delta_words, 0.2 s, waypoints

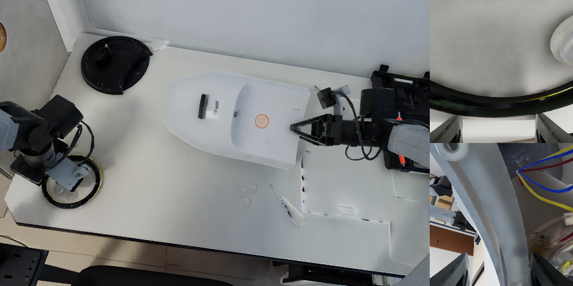R 248 579 348, -98 16 12, 20 88 43, 48. L -337 706 284, -31 94 14, -42 0 -91, 57. Camera 720, 9 88 46, 99 -11 0

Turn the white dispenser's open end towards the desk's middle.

R right 0 tipaway 0 close 41 L left 3 down 6 tipleft 1 close 1
